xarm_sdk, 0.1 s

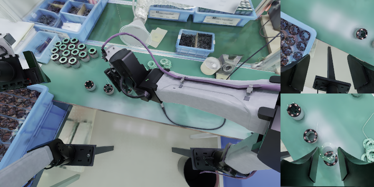R 312 108 110, 56 59 -58, 72 -69 0, 42. L 249 402 188, 53 15 -83, 27 -96 0, 84. Camera 52 1 556, 39 3 -92, 3 -100 -2
right.set_servo_cartesian([311.9, 108.0, 109.6, 179.9, -54.5, 46.3])
right.set_gripper_position(410)
left.set_servo_cartesian([249.3, 402.3, 187.9, -179.7, -33.4, 15.5])
left.set_gripper_position(823)

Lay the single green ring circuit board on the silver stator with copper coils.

right.set_servo_cartesian([308.6, 155.8, 99.4, 179.5, -53.0, 52.1])
right.set_gripper_position(292)
left.set_servo_cartesian([242.2, 418.8, 180.9, -179.5, -29.5, 16.4])
left.set_gripper_position(830)
